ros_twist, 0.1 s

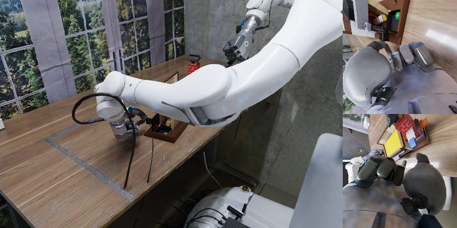R 392 -153 187, 70 16 -69, 24 -97 2, 35, tips -71 -138 230, -68 -182 230, -38 -144 129, -10 -143 128, 2 -156 117. L 526 224 63, -31 -91 -28, 33 17 -93, 0, tips -54 160 214, -56 166 216, -30 148 125, -9 148 127, 6 160 114. Camera -58 863 550, 51 -71 -48, -81 -58 0

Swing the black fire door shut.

right_twist: {linear: {x: 0.000, y: 0.000, z: 0.000}, angular: {x: 0.00, y: 0.00, z: 0.00}}
right_gripper: {position: 0.036}
right_thumb: {thumb_x: 0.000, thumb_y: 0.000, thumb_z: 0.000}
right_index: {index_x: 0.000, index_y: 0.000, index_z: 0.000}
right_middle: {middle_x: 0.000, middle_y: 0.000, middle_z: 0.000}
right_ring: {ring_x: 0.000, ring_y: 0.000, ring_z: 0.000}
right_little: {little_x: 0.000, little_y: 0.000, little_z: 0.000}
left_twist: {linear: {x: -0.037, y: 0.014, z: -0.001}, angular: {x: 0.00, y: -0.01, z: 0.27}}
left_gripper: {position: 0.000}
left_thumb: {thumb_x: 0.000, thumb_y: 0.000, thumb_z: 0.000}
left_index: {index_x: 0.000, index_y: 0.000, index_z: 0.000}
left_middle: {middle_x: 0.000, middle_y: 0.000, middle_z: 0.000}
left_ring: {ring_x: 0.000, ring_y: 0.000, ring_z: 0.000}
left_little: {little_x: 0.000, little_y: 0.000, little_z: 0.000}
